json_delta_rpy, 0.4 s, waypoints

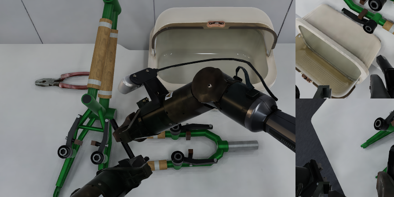R 280 84 264, -5 77 -64, 69 -43 -58, 10. L 225 62 227, 69 -41 -60, -7 78 -62, 32. Camera -13 -8 852, 54 6 -84, 3 -100 -5

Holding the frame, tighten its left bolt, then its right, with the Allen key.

{"right": {"position": {"x": 0.0, "y": 0.0, "z": -0.2}, "rotation": {"roll": -0.3, "pitch": -0.2, "yaw": -0.1}, "grip": 0.00}, "left": {"position": {"x": 1.3, "y": -6.1, "z": 0.9}, "rotation": {"roll": -0.8, "pitch": 0.6, "yaw": -0.2}, "grip": 0.31}}
